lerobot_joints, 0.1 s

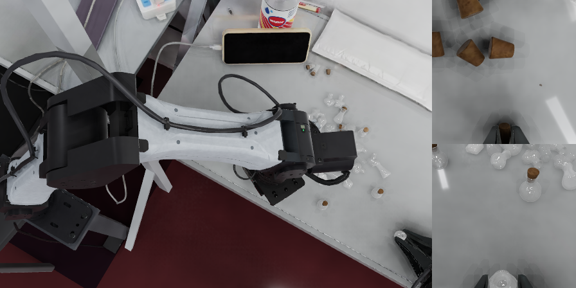R joints -31 111 42 -41 -62 -112, 252 -286 17, 31 84 -44, 94 -35 -1, 16. L joints -56 125 93 -59 0 -28, 230 -24 16, -1 2 -100, -47 -88 -2, 7. Camera 58 -22 795, 23 13 -96, 49 -87 0
{"right_j1.pos": -30.6, "right_j2.pos": 110.8, "right_j3.pos": 41.7, "right_j4.pos": -40.8, "right_j5.pos": -62.0, "right_j6.pos": -112.0, "right_grip.pos": 17, "left_j1.pos": -55.7, "left_j2.pos": 125.3, "left_j3.pos": 93.1, "left_j4.pos": -59.2, "left_j5.pos": -0.5, "left_j6.pos": -27.6, "left_grip.pos": 8}

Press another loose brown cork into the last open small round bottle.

{"right_j1.pos": -30.6, "right_j2.pos": 110.8, "right_j3.pos": 41.7, "right_j4.pos": -40.8, "right_j5.pos": -62.0, "right_j6.pos": -112.0, "right_grip.pos": 11, "left_j1.pos": -55.7, "left_j2.pos": 124.2, "left_j3.pos": 96.5, "left_j4.pos": -62.7, "left_j5.pos": -0.5, "left_j6.pos": -27.6, "left_grip.pos": 3}
